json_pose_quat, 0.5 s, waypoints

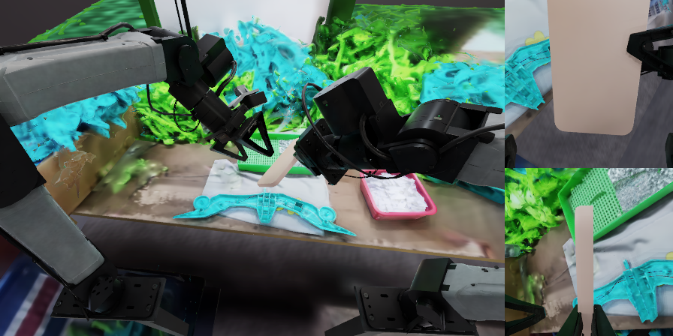R 235 -79 206, 60 38 -71, -36 -66 -66, 8. L 233 17 212, -23 -68 -69, -49 -54 69, 97. Camera -96 2 553, 64 3 -76, 4 -100 -1
{"right": {"position": [0.235, -0.079, 0.206], "rotation": [0.296, -0.877, 0.288, -0.243], "gripper": 0.008}, "left": {"position": [0.233, 0.017, 0.212], "rotation": [0.391, 0.876, -0.283, -0.006], "gripper": 0.097}}

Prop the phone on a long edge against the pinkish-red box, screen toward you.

{"right": {"position": [0.216, -0.150, 0.199], "rotation": [0.200, -0.877, 0.396, -0.183], "gripper": 0.000}, "left": {"position": [0.219, 0.088, 0.219], "rotation": [0.304, 0.925, -0.227, 0.024], "gripper": 0.098}}
